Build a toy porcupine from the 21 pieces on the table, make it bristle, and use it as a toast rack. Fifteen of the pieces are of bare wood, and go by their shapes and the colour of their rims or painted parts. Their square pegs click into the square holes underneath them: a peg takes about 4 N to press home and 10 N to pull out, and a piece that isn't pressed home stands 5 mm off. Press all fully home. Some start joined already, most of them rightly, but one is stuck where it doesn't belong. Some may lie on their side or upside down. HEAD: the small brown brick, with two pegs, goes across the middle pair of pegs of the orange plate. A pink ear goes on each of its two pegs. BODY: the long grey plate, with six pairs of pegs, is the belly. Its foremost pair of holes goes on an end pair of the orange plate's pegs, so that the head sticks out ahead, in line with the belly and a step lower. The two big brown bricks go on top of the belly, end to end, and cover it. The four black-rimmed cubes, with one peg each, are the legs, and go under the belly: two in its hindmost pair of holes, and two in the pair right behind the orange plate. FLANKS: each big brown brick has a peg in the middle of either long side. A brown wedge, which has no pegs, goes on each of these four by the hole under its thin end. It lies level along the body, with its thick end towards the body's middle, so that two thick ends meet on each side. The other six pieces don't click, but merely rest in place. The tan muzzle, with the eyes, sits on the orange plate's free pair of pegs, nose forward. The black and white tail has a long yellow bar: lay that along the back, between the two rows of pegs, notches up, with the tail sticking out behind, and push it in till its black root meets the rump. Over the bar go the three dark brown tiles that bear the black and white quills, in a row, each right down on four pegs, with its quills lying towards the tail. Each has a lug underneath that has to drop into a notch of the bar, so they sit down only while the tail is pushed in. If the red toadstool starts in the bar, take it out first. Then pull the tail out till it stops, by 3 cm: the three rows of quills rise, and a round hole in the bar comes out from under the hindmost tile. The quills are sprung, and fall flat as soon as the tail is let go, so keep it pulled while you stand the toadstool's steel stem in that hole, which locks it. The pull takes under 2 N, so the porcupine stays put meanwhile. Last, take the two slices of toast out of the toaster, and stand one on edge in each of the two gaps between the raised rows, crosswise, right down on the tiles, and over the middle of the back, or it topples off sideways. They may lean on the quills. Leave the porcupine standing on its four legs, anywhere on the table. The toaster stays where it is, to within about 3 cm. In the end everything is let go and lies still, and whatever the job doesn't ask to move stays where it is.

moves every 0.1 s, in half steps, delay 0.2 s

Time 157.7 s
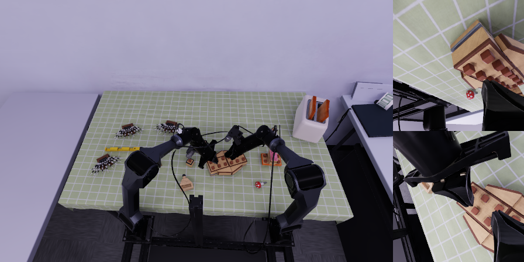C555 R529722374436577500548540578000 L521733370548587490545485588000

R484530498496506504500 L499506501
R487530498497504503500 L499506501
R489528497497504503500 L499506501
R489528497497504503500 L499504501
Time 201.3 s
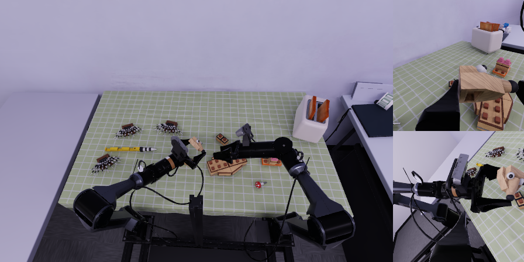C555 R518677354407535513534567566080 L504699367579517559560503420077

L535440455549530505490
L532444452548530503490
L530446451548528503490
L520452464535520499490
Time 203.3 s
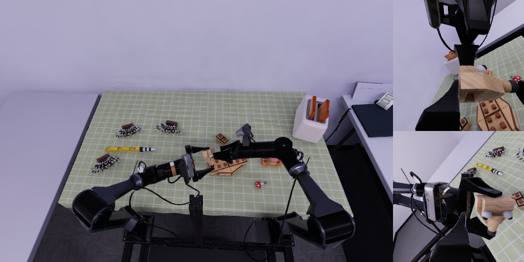C555 R518677354407535513534567566080 L514692348596503528520561423077

L499484499
L499492501
hold
hold
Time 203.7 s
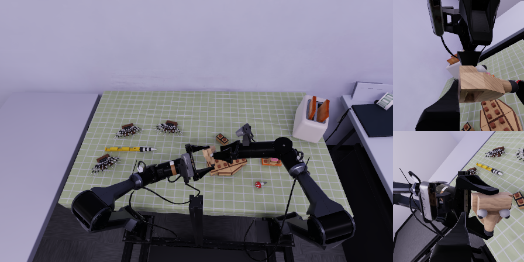C555 R518677354407535513534567566080 L515688347596499526521562424077

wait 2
R490502504500502497500
R483504508501504496500
R473508510
R470510509
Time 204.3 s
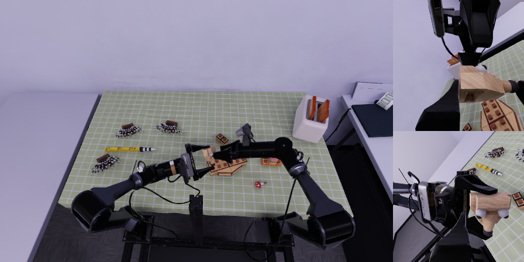C555 R518677354407535513534566566080 L514688347596499526521562424077

R472512511
R474512511
R479508510
R480506508
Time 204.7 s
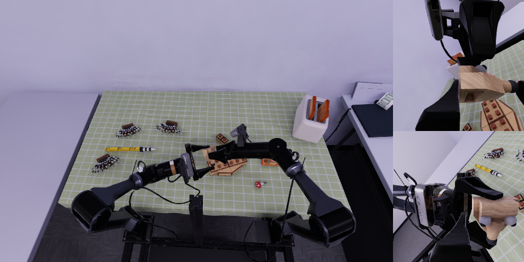C555 R514678355408536515536565567080 L514688347596499526521562424077

R480504508
R481504510
R483502508
R483502508
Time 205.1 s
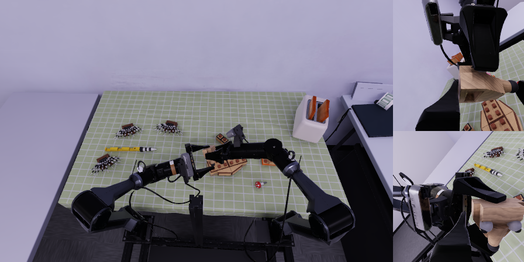C555 R511680355408537515537565566080 L514688347596499526521562424077

R487500507
R490498507
R494496506
R494496506
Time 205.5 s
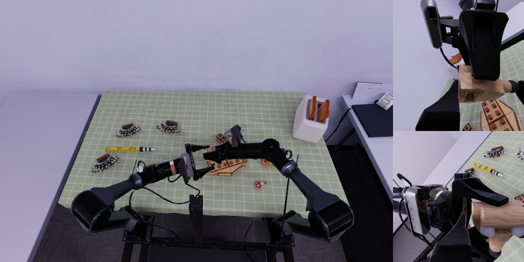C555 R509681356408537515537566566080 L514688347596499526521562424077

R494496506
R494496506
R494498503500498500460
R496500501500498500460
R499500501500498500460
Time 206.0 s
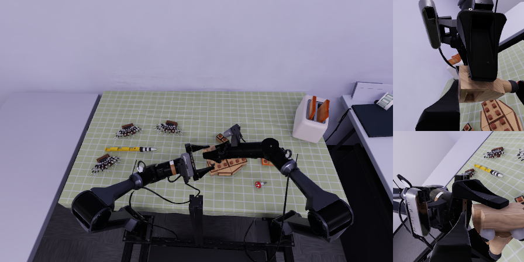C555 R509680356408536515537566566073 L514688347596499526521562424077

R500500500500500500460
R500500500500500500460
R500500500500500500460
hold
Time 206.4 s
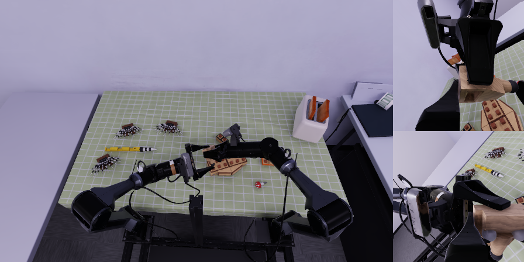C555 R508680356408536514536566566063 L514688347596499527522562424077

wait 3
R517488506501504501490 L500500500500500500514
R532476510504508501490 L500500500500500500514
R555468519510512499490 L489500497500498500512
R566460519516514496490 L476504495
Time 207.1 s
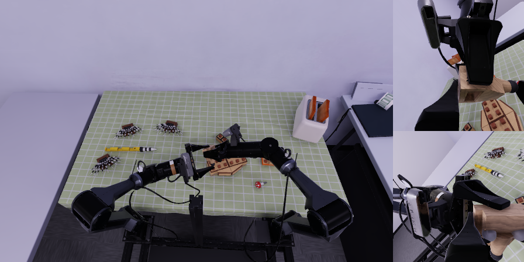C555 R509680357408536516537565566063 L514688347596499527522562424084

R577468522520514489490 L454508487
R582478524523514483490 L434516478
R583496522526510475490 L435514499494492503500
R583510520526506469490 L446510525493482501500
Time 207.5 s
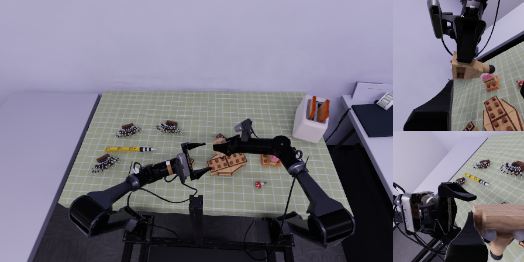C555 R522675363412537528546557568063 L508687347596497528524562426090

R582520518525504462490 L454508553492472500500
R580526517523502461490 L458510569492466500500
R579532518520500458490 L455512580490460498500
R579536518518498458490 L452512586487458498500
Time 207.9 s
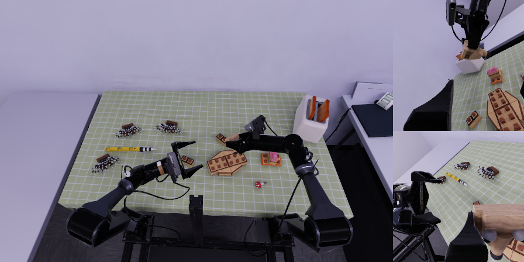C555 R533677367419547537556541571063 L502686351593496536530561427090

R578538517516496456490 L448516587486458500500
R579544515513496456490 L448518587484458498500
R578548514508494456490 L445520584483458497500
R579548512506494458490 L441522583482458498500
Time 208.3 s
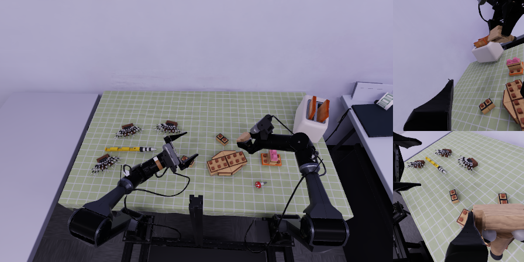C555 R545682370431559542563520575063 L495685363584496554547556432090

R579548512503492458490 L438526580479458498500
R580550511502490456490 L435530577477458497500
R581550508499488459490 L434534573476458495500
R581550505498488460490 L433538568473458495500
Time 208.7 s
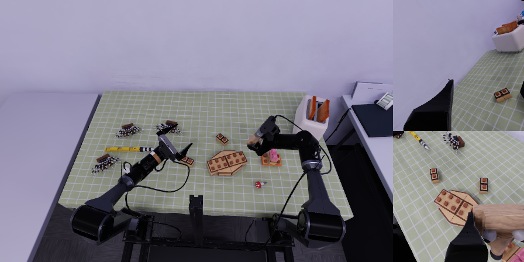C555 R556689372445572542562502578063 L487686376571499571562549439090

R579550504495486460490 L431544564470460495500
R578550502495484460490 L430550560469460494500
R579552501492484460490 L430556551468460492500
R579552498491482462490 L431558547465462492500
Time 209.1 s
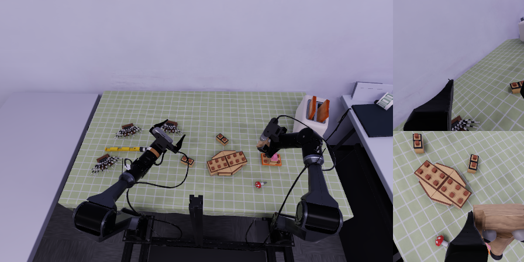C555 R569699374460584538554489583063 L476691388552507585578537450090

R581554500489480463490 L434562539463464491500
R578554500488480464490 L439566532462466490500
R576556501485478467490 L445570523461466488500
R575558500483478469490 L447572518459468487500
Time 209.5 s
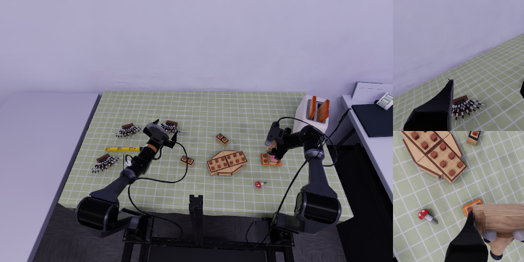C555 R579707375472591530543484589063 L468697395536518591588525460090

R572560502483478471490 L455576511458472485500
R569564502483476474490 L462576504456474484500
R562568507483476477490 L470578498455476482500
R556570506480476480490 L476578493456478481500
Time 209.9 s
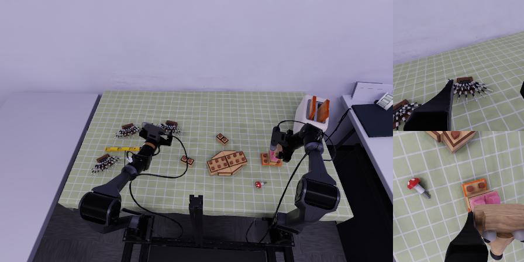C555 R590718375483597516526489596063 L459707399522536591596508474090

R542574509480480483490 L486576488456480478500
R532576510480482488490 L493574484456482478500
R518578513482486493490 L503570480456484475500
R508580514482488496490 L510566476458486474500
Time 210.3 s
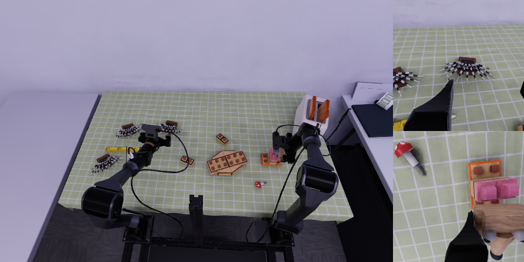C555 R596730376489599504515497599063 L457715398516550585599493485090

R503552509489492497490 L519562473458488474500
R504524504496496496490 L524558471458490471500
R504502501 L533552471459492467500
R506498500 L540548469461492466500
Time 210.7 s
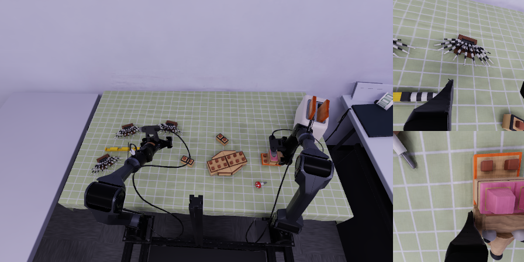C555 R597741378489599495510506599063 L458723396518564574597477496090

R507498499 L550540471462496464500
R507498499 L556532471464498463500
R504498499 L561524471467502460500
L567518471468502459500
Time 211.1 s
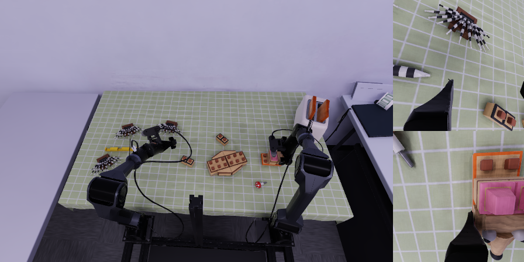C555 R597742378490599495509506599063 L464729393527573563591459509090

L571508476472504457500
L574498478474504456500
L578488483477506453500
L579480484478508452500
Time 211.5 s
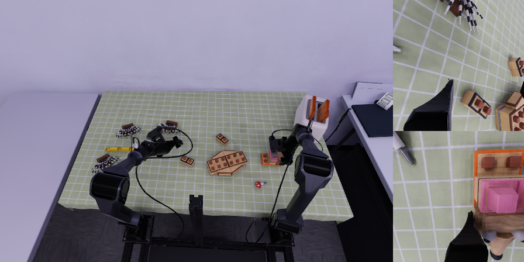C555 R598742378491599495509506599063 L473729390543574553579441519090

L575472488484510455500
L567470491488510459500
L555472494491508465500
L545474495493508470500
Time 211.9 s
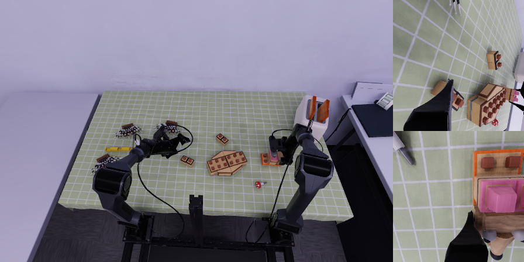C555 R598742378491599495509506599063 L484725390560566546562426525090

L537476495496508476500
L531478495500508480500
L526482495500508483500
L524484493499508484500
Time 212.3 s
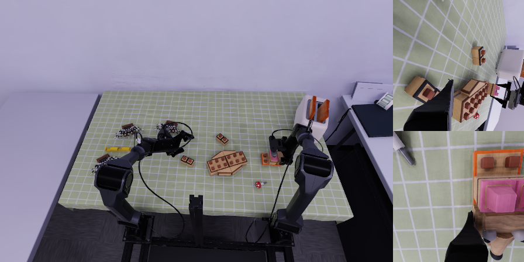C555 R598742378491600495509506599063 L489721391569558544551419527090

L524484493499510484500
L524484493500508486500
L523484495500508486500
L518488493500508489500
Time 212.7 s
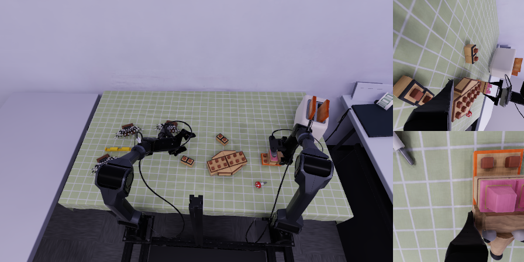C555 R598742378491600495509506599063 L492718391573553543546415527090

L516494490500508492500
L511496489500508494500
L511498489501508496500
L511498489500508497500
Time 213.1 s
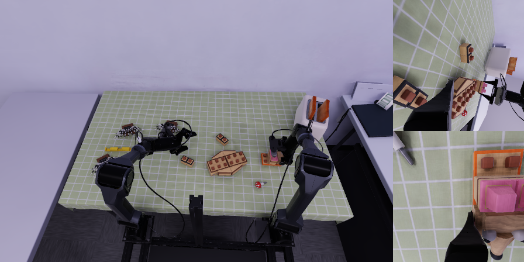C555 R598742378491600495509506599063 L493717392575551543543414527090

L511498489500508497500
L507498490499506496500
L504500493
L504500496
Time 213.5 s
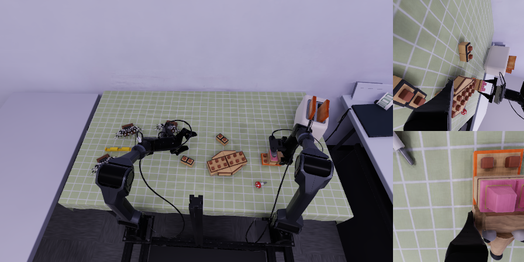C555 R598742378491600495509506599063 L494717391576550542542413526090

L500502500
hold
hold
hold
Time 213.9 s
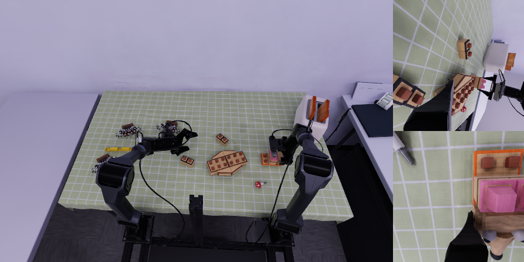C555 R598742378491599495509506599063 L494716391577549541542413526090

hold
R496504501
R491506503499500499490
R493506501
R497504500
R500504500
hold
R500506500
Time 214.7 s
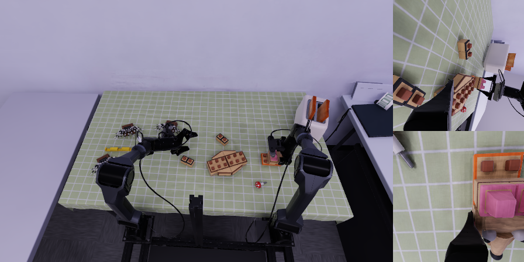C555 R597742378492600495509506599063 L494717391577549541542413526090

R500506500
R500508500
R499510499
R500510497
R500508497
R499508499
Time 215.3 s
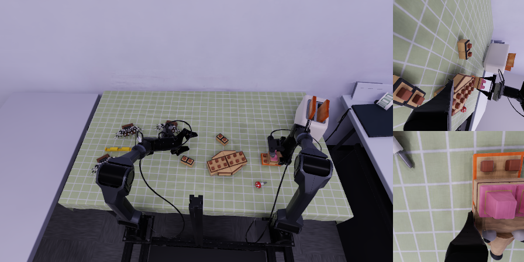C555 R597742379492600495509506599063 L494717391577549541542413526090

R500510500
R500510500
R499508499
R499508499
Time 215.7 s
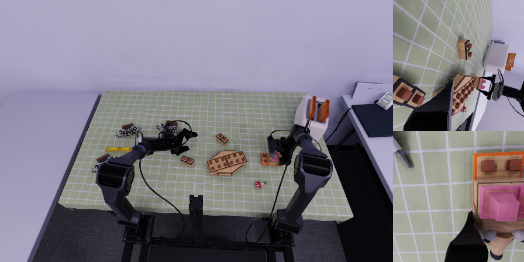C555 R597743379492600495509505599063 L494717391577549541542413526090

R500508497
R500510500
R500510500
R500510503
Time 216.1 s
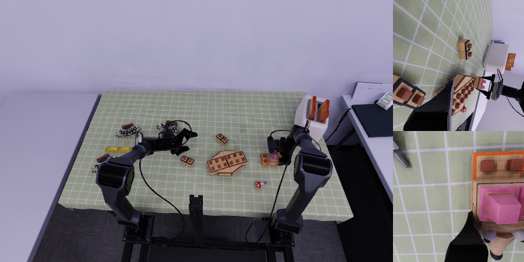C555 R597744379492600495509505599063 L494717391577549541542413526090

R500510503
R500508503
R501506501
R500504500
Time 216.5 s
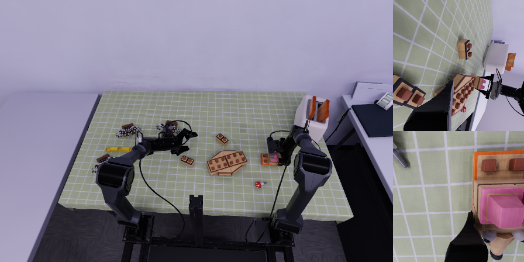C555 R597745379492600495509506599063 L494717391577549541542413526090

R500504500
R500504503
R499504501
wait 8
R501502501499500501515
R501502501499500501515
R501502501499500501513
R500492503
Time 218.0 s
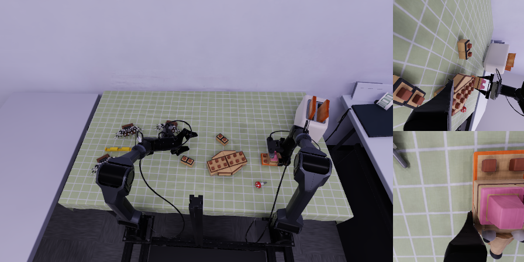C555 R597746379492599494509507599070 L494717391577549541542413526090

R500488503
R500488503
R500476500
R503462497503500497500
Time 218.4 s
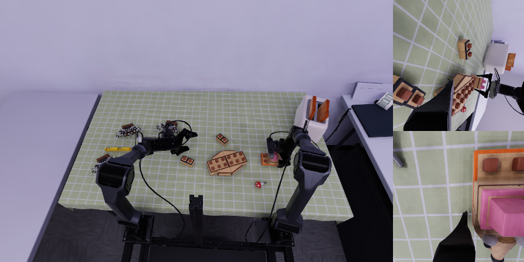C555 R597747379492599494509507599076 L494717391577549541542413526090

R503442494
R504428490
R486426486500512503515
R469430480500522506515
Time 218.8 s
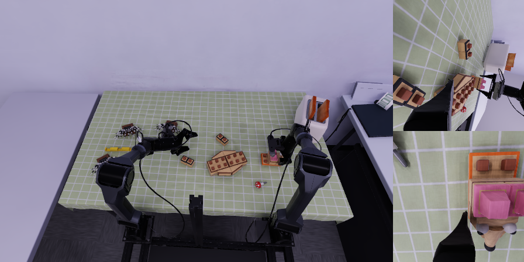C555 R597741380492600496508504600076 L494717391577549541542413526090

R449440477500534508507
R437446475501538510500
R427456476503542511500
R423466472503544511500
